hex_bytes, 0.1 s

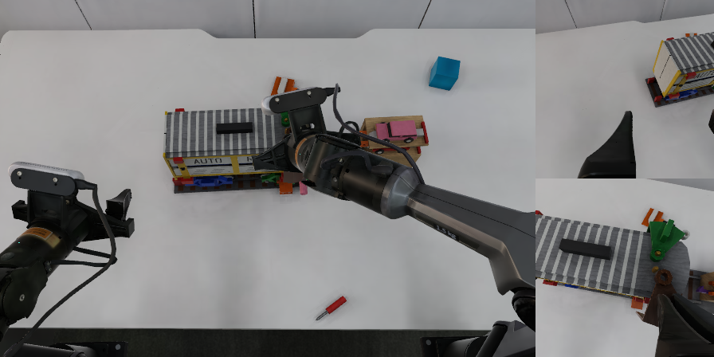R 45 644 327, -13 83 54, 97 -1 25, 7. L -258 611 229, 14 64 75, 99 -1 -17, 77. Camera 845, -1 92 38, 100 1 0

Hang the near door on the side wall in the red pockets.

7FC80180280980380BFFF80080080080080080036E
